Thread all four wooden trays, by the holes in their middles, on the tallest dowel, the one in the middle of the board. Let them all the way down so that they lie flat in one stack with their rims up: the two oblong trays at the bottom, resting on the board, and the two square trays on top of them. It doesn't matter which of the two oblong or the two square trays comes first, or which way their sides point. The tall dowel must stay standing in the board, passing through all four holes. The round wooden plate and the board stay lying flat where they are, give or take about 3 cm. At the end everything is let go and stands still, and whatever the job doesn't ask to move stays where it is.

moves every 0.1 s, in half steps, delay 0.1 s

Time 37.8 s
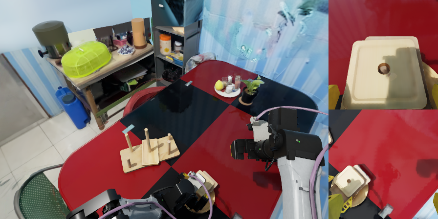C546 R567640329501589546600501495094 L525696322563557553565499424094

hold
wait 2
L500502500
L497506501499500502500
L496510500
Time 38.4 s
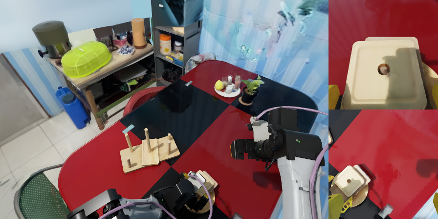C546 R567640329501589546600501495094 L525696322563556554565499424094

L496514500496500503500
L496516500496500505500
L494516499497500505500
L494512499
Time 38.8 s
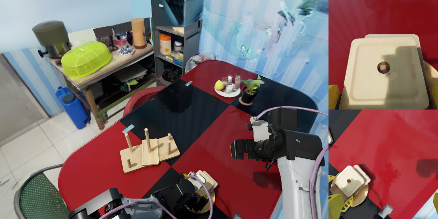C546 R567640329501589546600501495094 L525698322562558553565499424094

L496508500
L496506500
L496506500
L496506500
L496506500
L496506500
L496504500
L496504500
L496504498
L496504498
L496504498
L496504498
hold
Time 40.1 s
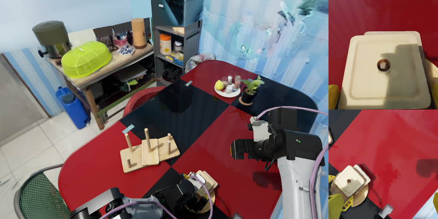C546 R567640329501589546600501495094 L525699322562558553565500424094

hold
hold
L500500500498500499460
L500500500498500499460
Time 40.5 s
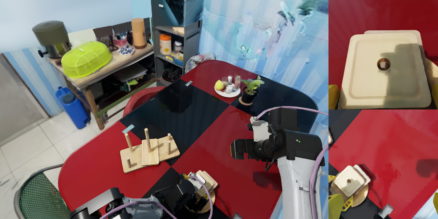C546 R567640329501589546600501495094 L525699322561559553565500424090

L500500500500500500460
L501500498500500500460
L501500498500500500460
L500492500501500498490
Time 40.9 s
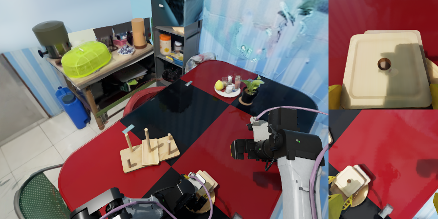C546 R567640329501589546600501495094 L525699322561559553565500424086

L501484503502500496490
L503460504504498491490
L505438504506498487490
L476438513506492487490
L449444522505484489490
L439462524503482495490
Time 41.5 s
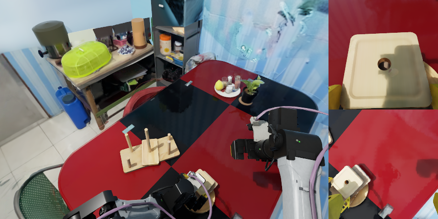C546 R567640329501589546600501495094 L524694322563556554566499425086

L422484526500478500490
L417492528498476499490
L407494530498472499490
L430488524501478498490
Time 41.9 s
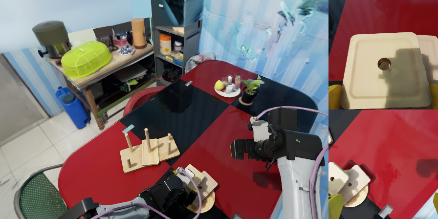C546 R567640329501589546600501495094 L512692326557557560573499431086

L431488522501480498490
L427494522501478498490
L410500525501476498490
L433500518501482498490
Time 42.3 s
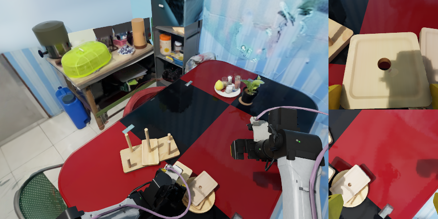C546 R567640329501589546600501495094 L500691329549557566580499440086

L441516511501486498490
L448532506500490500490
L443540503502490501490
L459522507506492496490
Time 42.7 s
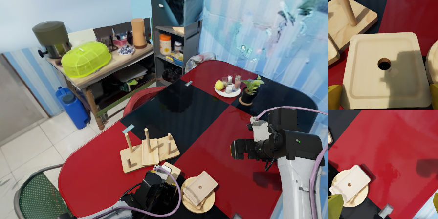C546 R567640329501589546600501495094 L489697330541561568586500448086

L484512510510496494490
L498510513512498490490
L502512510511500492490
L500508509511500492490
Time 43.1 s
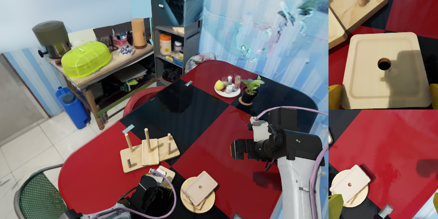C546 R567640329501589546600501495094 L484704329538563568587500451086

L505492513513500491490
L507488517513500491490
L506490514513500491490
L504492511511498492490
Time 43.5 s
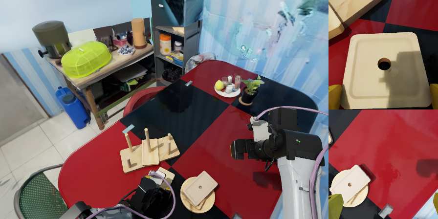C546 R567640329501589546600501495094 L484707330539562568587500450086

L502494510510498494490
L502492510507498495490
L501496507506498496490
L500498504504498497490
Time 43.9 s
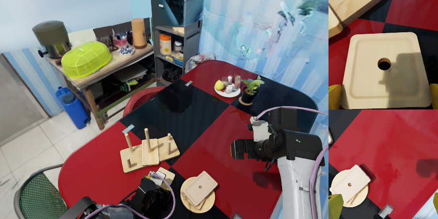C546 R567640329501589546600501495094 L484708330540560569587500450086

L498498504
L499500502
L497500501
hold
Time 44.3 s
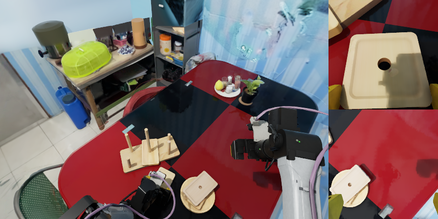C546 R567640329501589546600501495094 L484708330540560569587500450086

hold
hold
hold
hold
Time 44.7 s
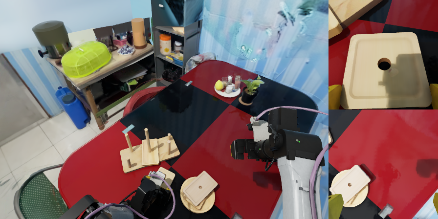C546 R567640329501589546600501495094 L484708330540559570587499450086

hold
hold
hold
hold
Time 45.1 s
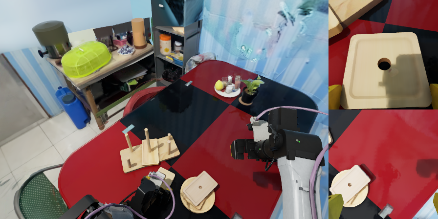C546 R567640329501589546600501495094 L484708330540559570587499450086

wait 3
L499498502500500500514
L499498502500500500510
L499498502500500500509
hold
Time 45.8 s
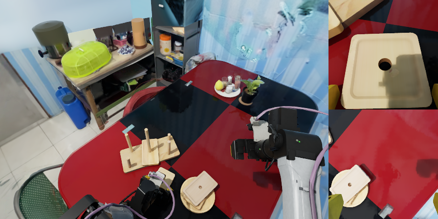C546 R567640329501589546600501495094 L484708330540559570587499451094

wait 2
L504494502
L503488504503500499500
L505474507507500495500
L510460512511502492500
L514444507510504494500
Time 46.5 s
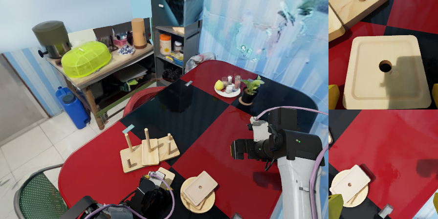C546 R567640329501589546600501495094 L484707330541558571587499451094

L516432503507506495500
L549426486503518499500
L579432467496530505500
L595464453488536510500
